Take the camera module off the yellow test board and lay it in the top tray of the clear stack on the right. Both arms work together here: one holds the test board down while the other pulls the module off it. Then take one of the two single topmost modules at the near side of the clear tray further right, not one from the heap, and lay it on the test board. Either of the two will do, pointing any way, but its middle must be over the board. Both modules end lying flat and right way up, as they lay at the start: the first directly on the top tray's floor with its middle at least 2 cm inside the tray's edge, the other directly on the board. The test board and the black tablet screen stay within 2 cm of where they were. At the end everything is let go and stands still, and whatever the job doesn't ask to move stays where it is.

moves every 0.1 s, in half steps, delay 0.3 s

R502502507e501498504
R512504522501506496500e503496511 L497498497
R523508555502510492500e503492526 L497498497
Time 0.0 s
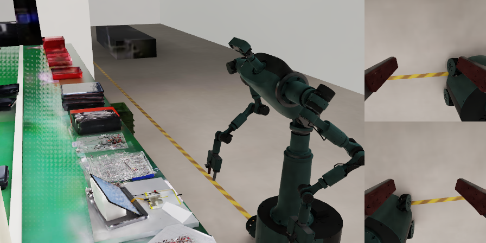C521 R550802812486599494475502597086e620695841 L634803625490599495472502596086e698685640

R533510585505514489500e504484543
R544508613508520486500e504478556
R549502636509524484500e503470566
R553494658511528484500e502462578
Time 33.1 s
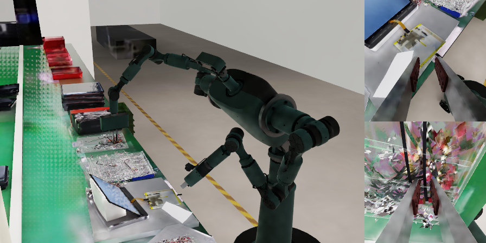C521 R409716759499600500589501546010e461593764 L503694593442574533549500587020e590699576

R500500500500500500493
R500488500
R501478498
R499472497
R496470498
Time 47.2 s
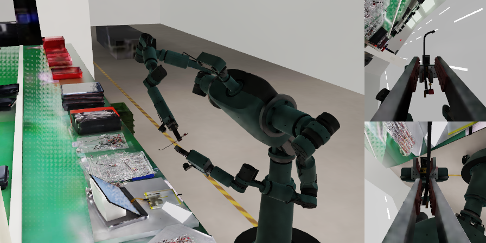C521 R499652608545563437519563576008e458573718 L495658603420467549480437425020e624700579

L490496506
L490498506499498502500
L493498505
L494498504
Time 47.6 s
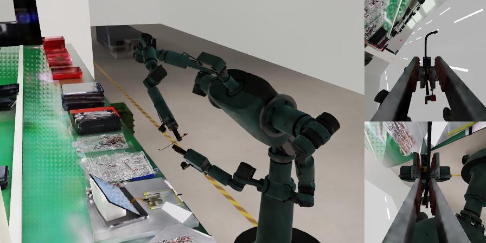C521 R499652608545563437519563576008e458573718 L493658605419467549479438425020e622699581

L494498504
L494498504
L495498502
L496498503
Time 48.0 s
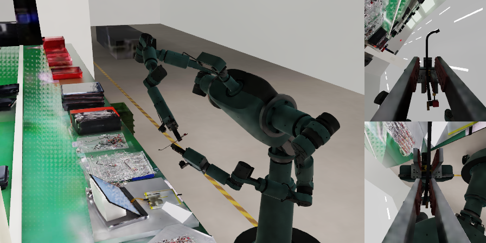C521 R499652608545563437519563576008e458573718 L491657606420467549480437425020e620699582

L496498503
L495498502
L495498502
L496498503
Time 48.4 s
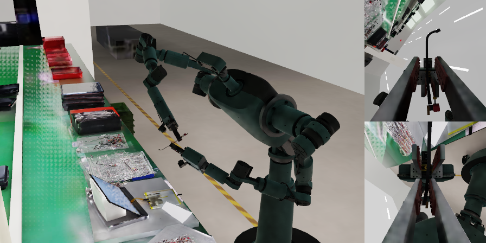C521 R499652608545563437519563576008e458573718 L490657607419467549480437425020e619699582

L496498503
L496498503
L496500503
L496498503
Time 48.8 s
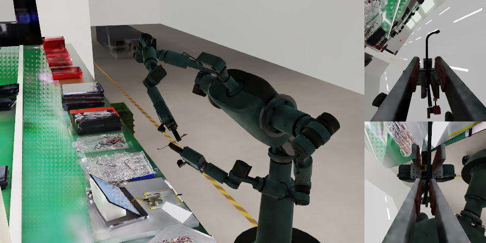C521 R498651608545563436519563575008e458573718 L489657607419467549480437425020e618699583

L496498503
L496498503
L496498503
hold
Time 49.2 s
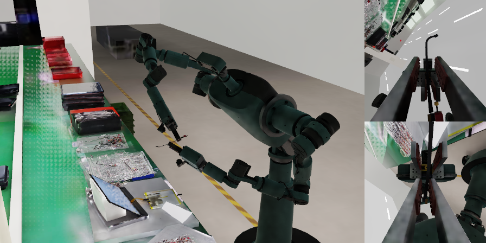C521 R498652608545563436519563576008e458573718 L489656608419467549480437425020e617698583

hold
hold
hold
L500504496500500500517
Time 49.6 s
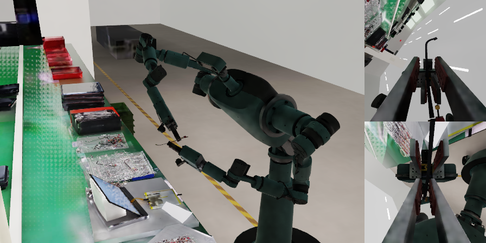C521 R498652608545563436519563576008e458573718 L488656608419467549480437425020e617698584

L501506494500500500517
L501504498500500500505
L500498500504512511500
L499494497508524520500
L497490496509526522500
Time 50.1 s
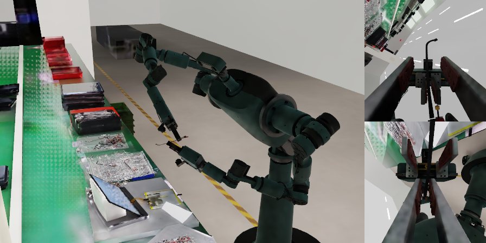C521 R498651608545563436519563575008e458573718 L488656608420467549480437425037e616699581

L498488499510526520500
L496482503507516512500
L496484509
L497492507
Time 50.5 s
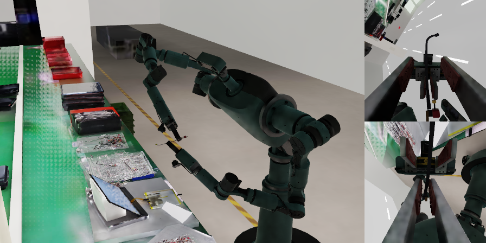C521 R498651608545563436519563575008e458573718 L488656608432455558477438425037e609703568

hold
hold
hold
L501500498499500497472
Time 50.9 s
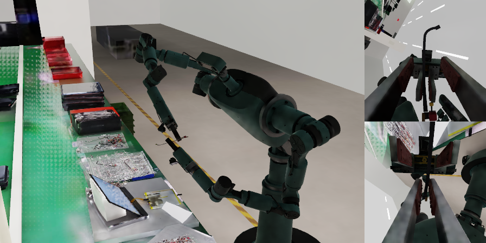C521 R498651608545563436519563575008e458573718 L488653609439450561476439425037e604703567

L499498497501500498472
L499500497500498500487
L501500498500500500494
L500500500500500500494
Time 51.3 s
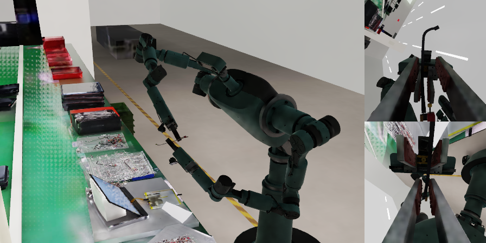C521 R498651608545563436519563575008e458573718 L488653609438450561475439425019e604703567

L500500500500500500494
R500502500500500500526 L500500500500500500504
R500502500500500500526
R500500500500502500513
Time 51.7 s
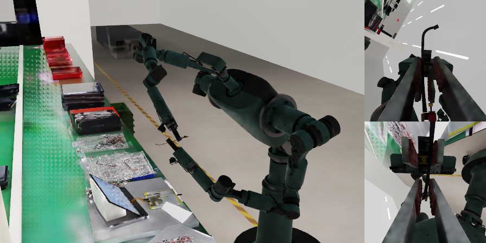C521 R498651607545563436520563575008e458573718 L488653609438450561476438425016e604703567

hold
hold
hold
R494494508
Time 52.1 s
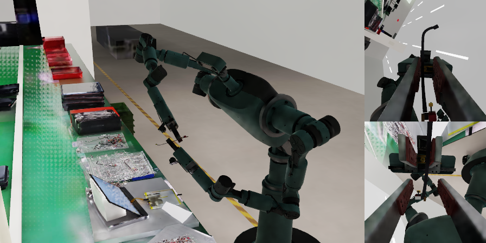C521 R499652608545563436520563576034e458573718 L488653609438450561476438425016e604703567

R489486517
R487484518e491510531
R488484516e490512531
R487484518
R487484518
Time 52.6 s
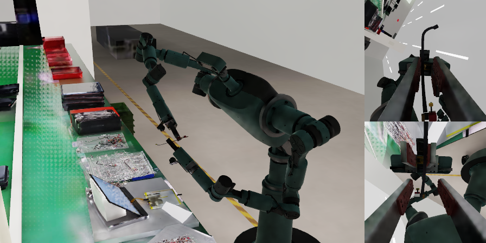C521 R497650610544563436520562576034e458573721 L488653609438450561476438425016e604703567

R487482518
R491488514
R491494514
R488492521
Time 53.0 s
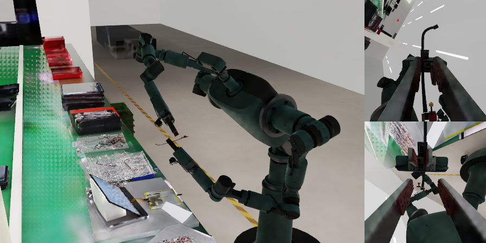C521 R495647613545563436520562576034e458574726 L488653609438450561476438425016e604703567

R487492523
R487492523
R487492523
R487492523
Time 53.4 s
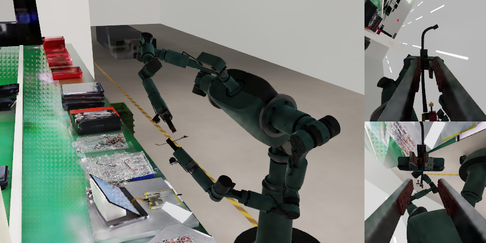C521 R492645618545563436520562576034e458574732 L488653609438450561476438425016e604703567

R487492523
R490494515
R490498515
R490500522
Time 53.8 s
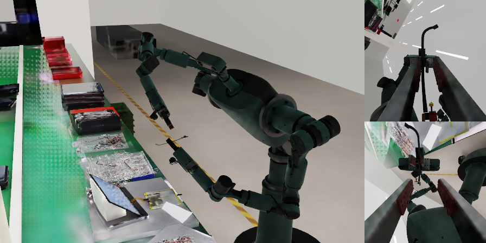C521 R489643623545563436520562576034e459574737 L488653609438450561476438425016e604703567

R488498525
R488498525
R489498523
R489498523
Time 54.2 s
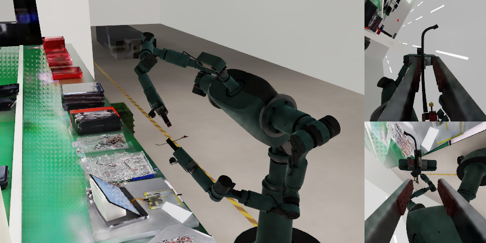C521 R487642627545563436520562576034e459575742 L488653609438450561476439425016e604703567

R489498523
R489500517
R491500514
R492498516e508492511
